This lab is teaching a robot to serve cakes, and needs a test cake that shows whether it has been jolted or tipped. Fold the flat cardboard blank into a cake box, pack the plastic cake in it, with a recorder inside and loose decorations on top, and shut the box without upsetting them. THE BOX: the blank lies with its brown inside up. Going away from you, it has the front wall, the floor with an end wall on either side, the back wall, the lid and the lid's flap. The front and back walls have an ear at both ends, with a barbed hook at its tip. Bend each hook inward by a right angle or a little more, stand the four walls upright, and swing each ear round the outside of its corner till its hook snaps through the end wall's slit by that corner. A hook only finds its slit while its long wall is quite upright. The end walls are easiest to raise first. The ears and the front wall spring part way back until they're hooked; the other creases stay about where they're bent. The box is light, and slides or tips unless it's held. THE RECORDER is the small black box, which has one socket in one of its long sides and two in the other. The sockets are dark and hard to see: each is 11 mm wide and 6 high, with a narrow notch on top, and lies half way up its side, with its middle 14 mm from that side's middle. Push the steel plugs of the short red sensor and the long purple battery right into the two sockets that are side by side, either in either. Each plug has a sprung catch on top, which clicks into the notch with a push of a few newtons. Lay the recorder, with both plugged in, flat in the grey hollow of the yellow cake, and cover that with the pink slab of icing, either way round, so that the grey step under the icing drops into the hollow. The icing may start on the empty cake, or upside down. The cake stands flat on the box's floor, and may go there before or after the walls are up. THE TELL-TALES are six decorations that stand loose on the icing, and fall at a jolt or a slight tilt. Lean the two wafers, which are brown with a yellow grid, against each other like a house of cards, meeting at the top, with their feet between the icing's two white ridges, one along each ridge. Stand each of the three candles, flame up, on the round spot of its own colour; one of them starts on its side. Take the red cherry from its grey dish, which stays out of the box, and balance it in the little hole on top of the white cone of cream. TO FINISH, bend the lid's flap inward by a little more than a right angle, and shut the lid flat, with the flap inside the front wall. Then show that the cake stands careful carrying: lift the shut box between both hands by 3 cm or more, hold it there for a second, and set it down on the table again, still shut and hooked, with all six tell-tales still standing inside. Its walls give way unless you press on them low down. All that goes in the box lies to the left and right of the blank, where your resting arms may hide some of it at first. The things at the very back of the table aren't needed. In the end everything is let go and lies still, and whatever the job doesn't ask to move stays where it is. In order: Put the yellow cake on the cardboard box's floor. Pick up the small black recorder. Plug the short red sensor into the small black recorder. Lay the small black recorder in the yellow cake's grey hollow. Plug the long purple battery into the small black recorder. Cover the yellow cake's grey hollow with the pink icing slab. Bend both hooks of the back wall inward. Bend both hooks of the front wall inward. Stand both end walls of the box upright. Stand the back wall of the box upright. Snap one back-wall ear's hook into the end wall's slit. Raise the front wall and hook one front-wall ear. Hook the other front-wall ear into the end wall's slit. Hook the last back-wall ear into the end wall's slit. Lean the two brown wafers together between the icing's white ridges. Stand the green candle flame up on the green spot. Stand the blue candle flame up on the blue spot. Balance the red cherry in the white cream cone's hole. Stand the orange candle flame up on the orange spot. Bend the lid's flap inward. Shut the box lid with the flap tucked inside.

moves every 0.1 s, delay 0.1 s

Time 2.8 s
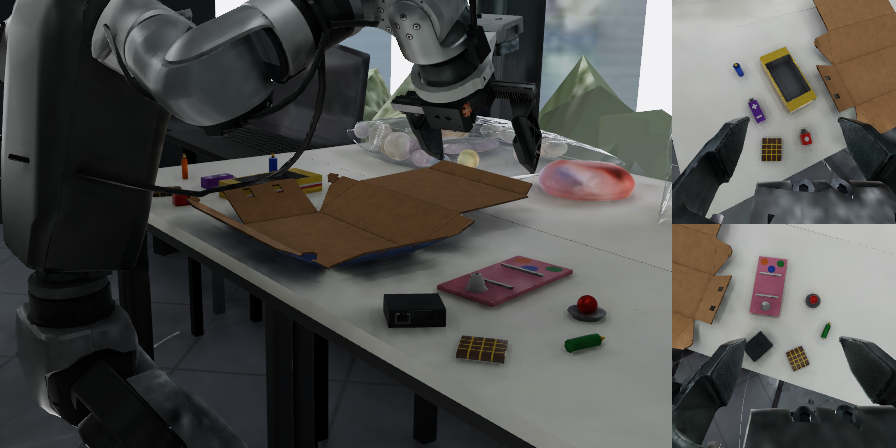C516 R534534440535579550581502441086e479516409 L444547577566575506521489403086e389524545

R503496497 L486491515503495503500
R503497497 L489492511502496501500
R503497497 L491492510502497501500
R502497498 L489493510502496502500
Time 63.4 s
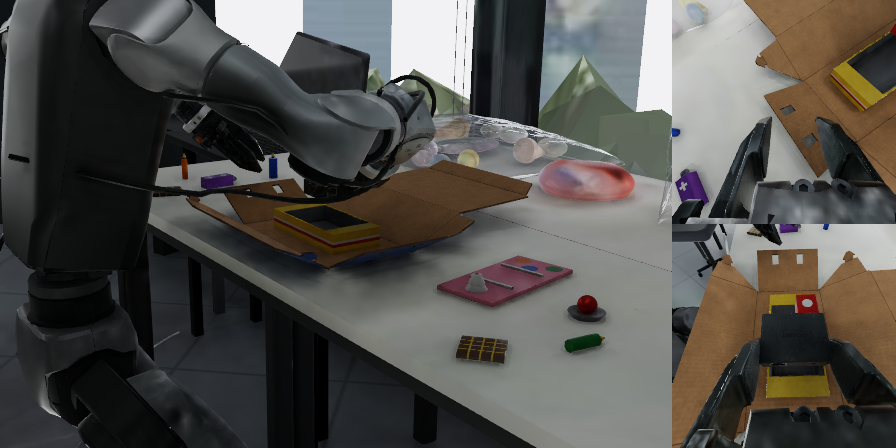C516 R500558512454557568583502555056e501533440 L473568556572569511503512401042e396521550

L476505531500478506500e491500495
L475505533499478506500
L473506535498478506500
L471506536496478506500
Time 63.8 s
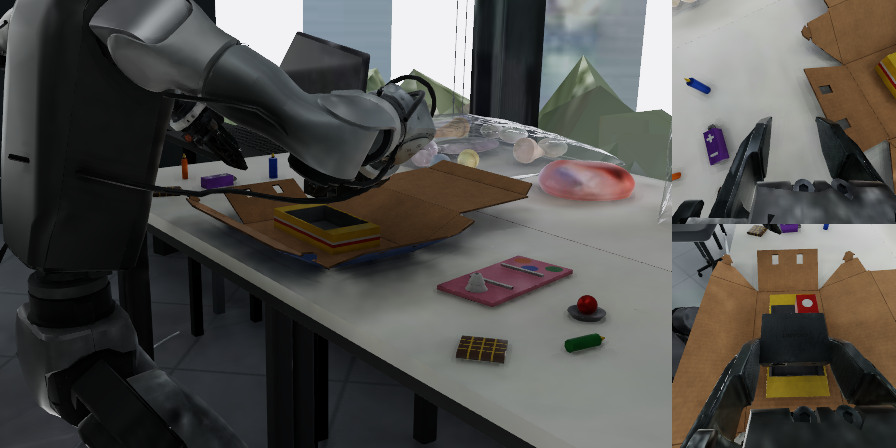C516 R500558512454557568583502555056e501533440 L464570566563573528527513405042e393521549

L471506537494478505500
L479504527496485503500
L480504525495487502500
L480504523494489502500
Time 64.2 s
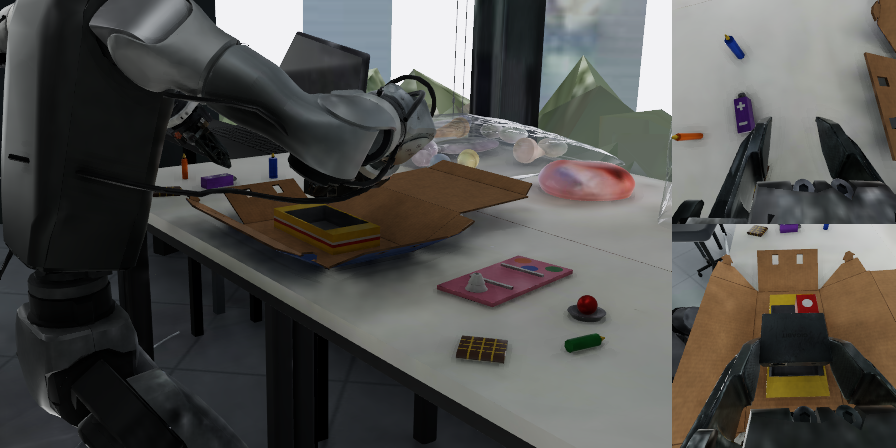C516 R500558512454557568583502555056e501533440 L456572575553577535547509412042e391519548

L480504523493489502500
L484503519496491502500
L486503515496493501500
L487503513496494501500
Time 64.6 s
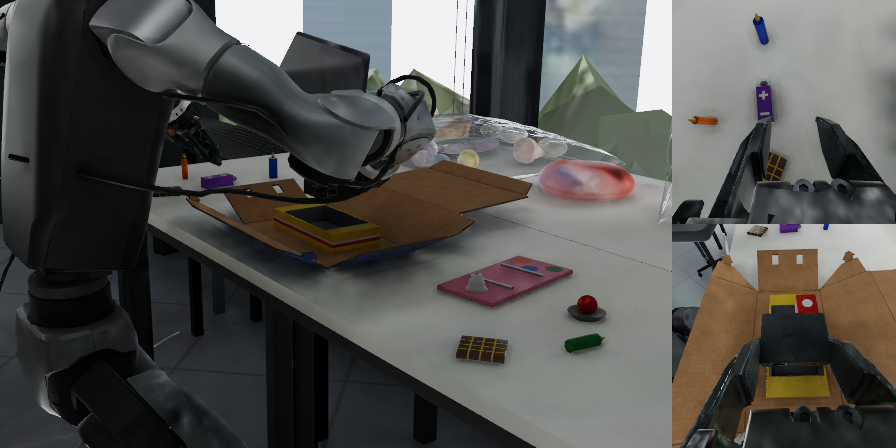C516 R500558512454557568583502555056e501533440 L451573582548580536556504417042e391519548

L488503512496494501500
L489502511497495501500
L490501510497496500500
L490501510498496500500
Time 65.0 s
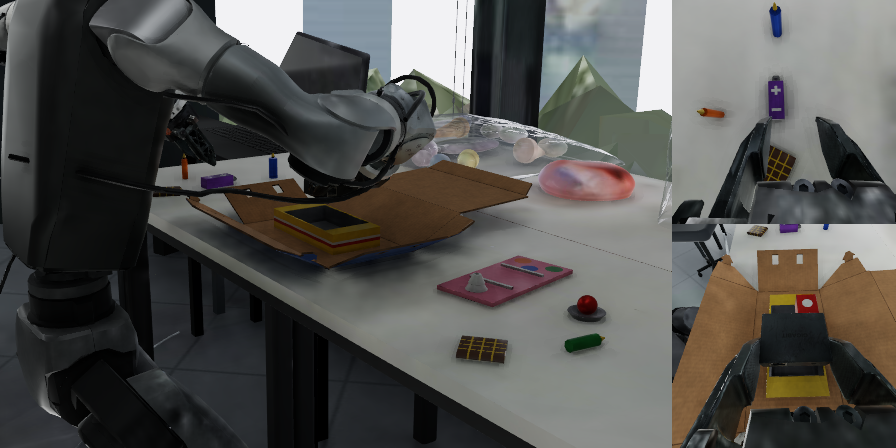C516 R500558512454557568583502555056e501533440 L448574584547581535560499420042e391518548

L490501510498496501500
L491501510499496501500
L492501507499497502500
L495501504
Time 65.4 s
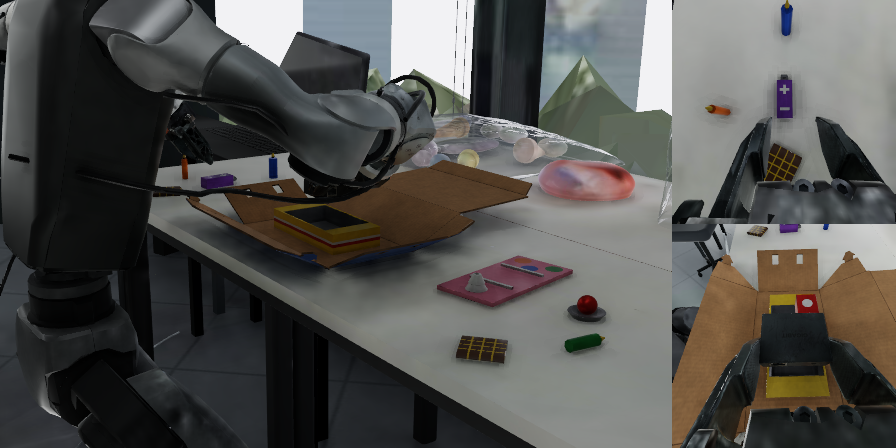C516 R500558512454557568583502555056e501533440 L447574586547582534563497422042e391518548

L496501502
L496502502
L495502502
L495501502
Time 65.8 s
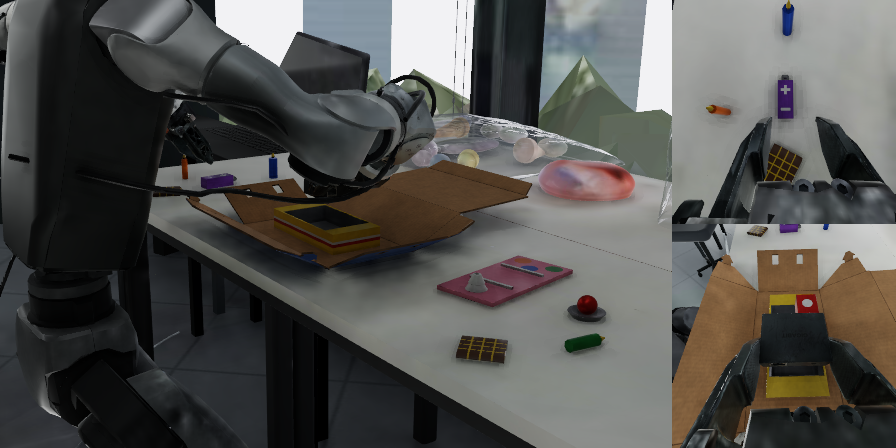C516 R500558512454557568583502555056e501533440 L447574586546582534563496422042e391518548

L495501502
L495501503
L496500503
L496500503
L496500503
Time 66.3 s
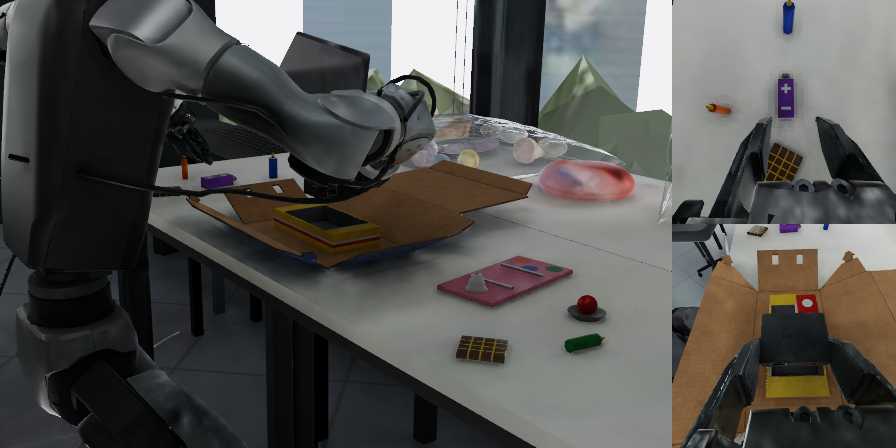C516 R500558512454557568583502555056e501533440 L447574586546582534563496422042e391518548

L496500503
L496500503
L496500503
L496501503
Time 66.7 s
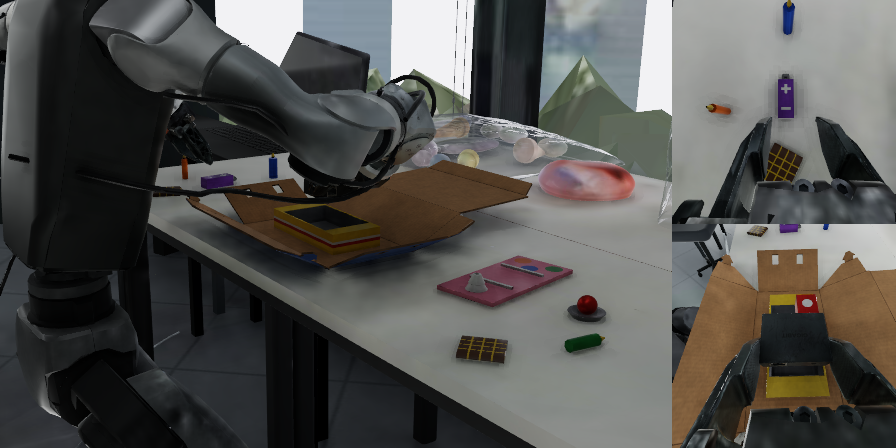C516 R500558512454557568583502555056e501533440 L447574586546582534563496422042e391518548

L496501502
L496501502
L495501502
L495501503
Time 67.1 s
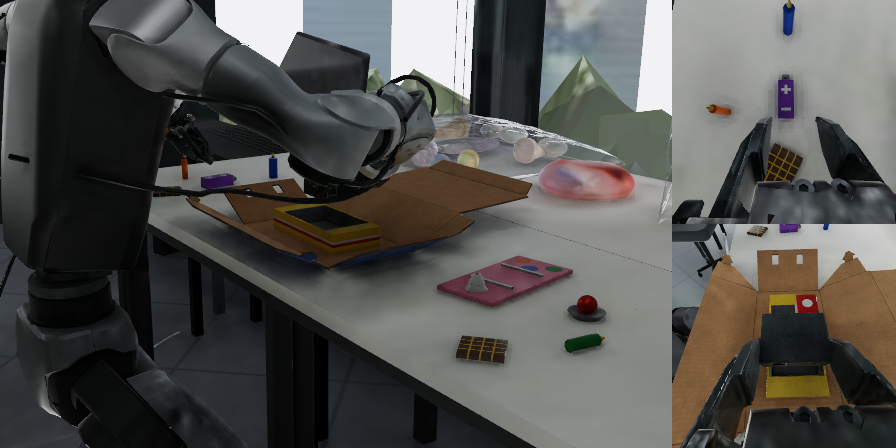C516 R500558512454557568583502555056e501533440 L447574586546582534563496422042e391518548

L495501503
L496500503
L496500503
L496500503
L496500503
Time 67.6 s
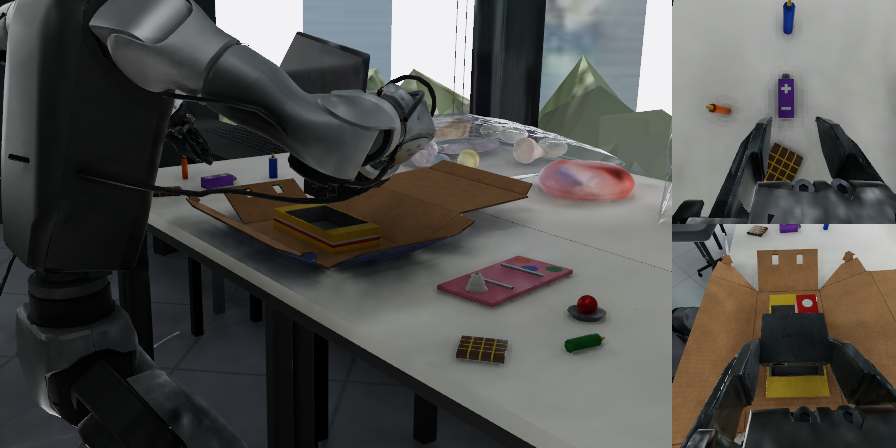C516 R500558512454557568583502555056e501533440 L447574586546582534563496422042e391518548

L496500502
L496500502
L496500503
L496501503
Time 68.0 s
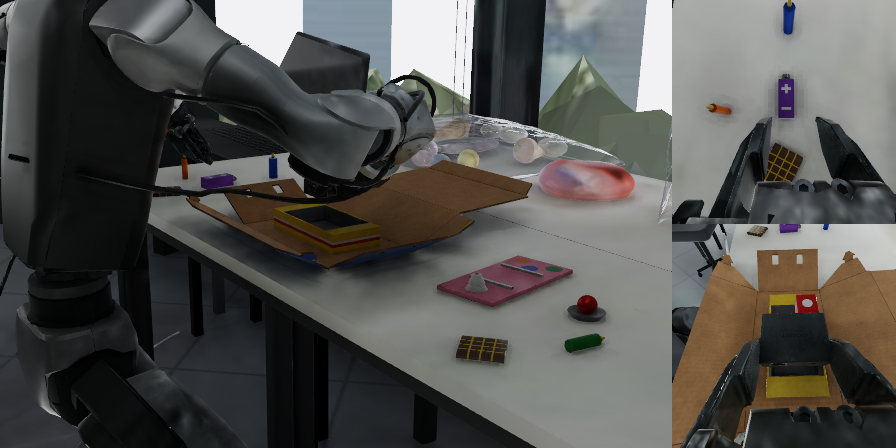C516 R500558512454557568583502555056e501533440 L447574586546582534563496422042e391518548

L495501503
L495501502
L495501502
L496500503
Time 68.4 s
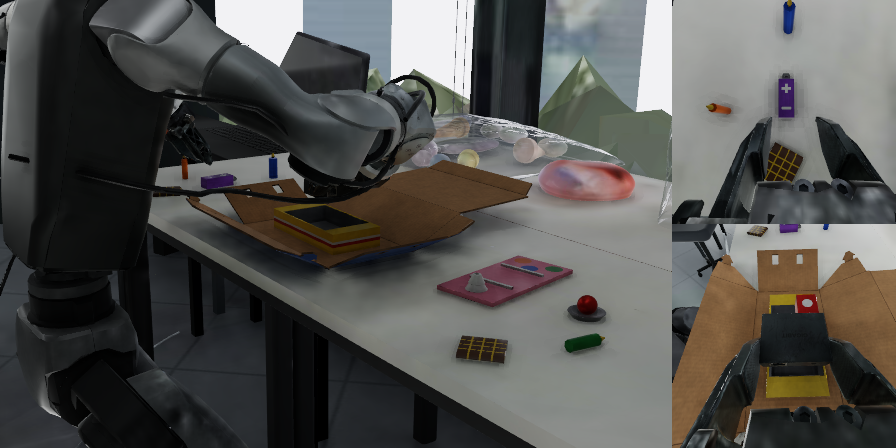C516 R500558512454557568583502555056e501533440 L446574586546582534563496422042e391518548

L496500503
L499508507
L502514509
L501518511
L495519508500498503500
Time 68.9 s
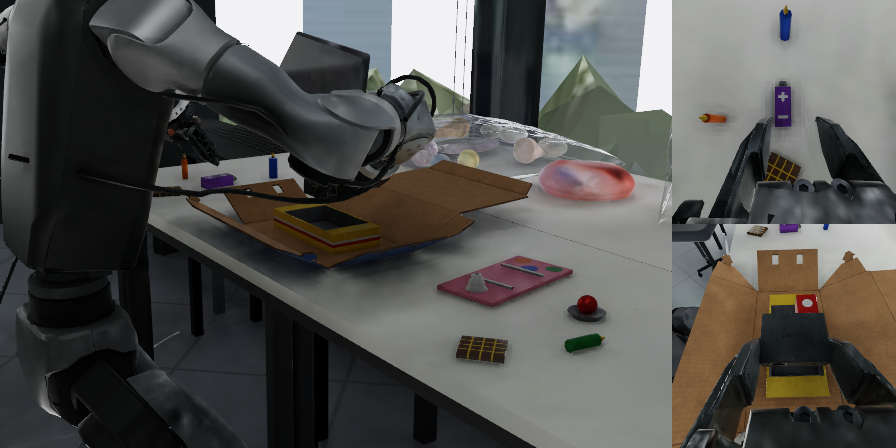C516 R500558512454557568583502555056e501533440 L449575588548581533562495422042e393520549

L495515508501498503500
L497512507501499503500
L498510507
L497510507
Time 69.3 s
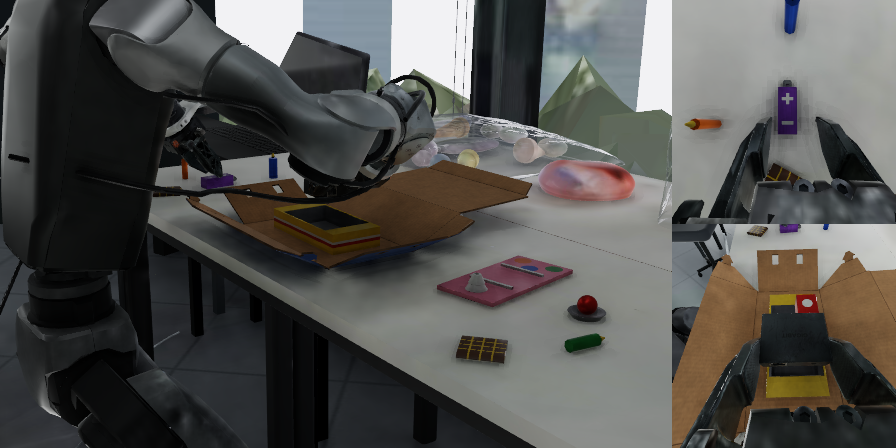C516 R500558512454557568583502555056e501533440 L450580589547582534563495423042e395523550

L496510507
L497510506
L495508505
L494505504
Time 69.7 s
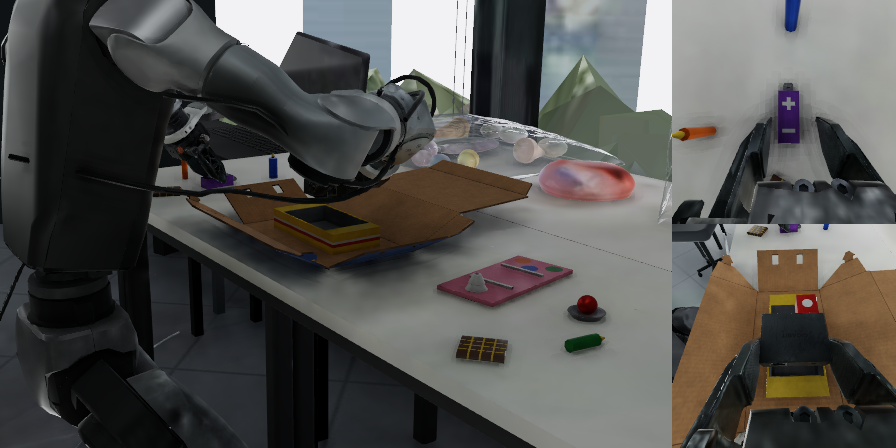C516 R500558512454557568583502555056e501533440 L451583590547582533563496423042e397525550

L494502504
L495501504
L495501504
L495501503
